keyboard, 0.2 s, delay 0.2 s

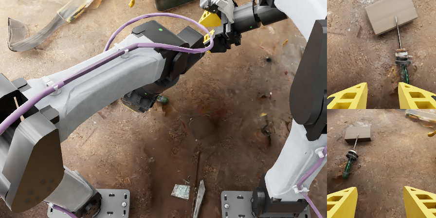R 64 520 400, -83 54 9, 11 1 99, 50. L -100 555 256, -42 89 19, 44 1 90, 32. Camera 683, -6 93 36, 100 6 0

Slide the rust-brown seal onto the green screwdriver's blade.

esc
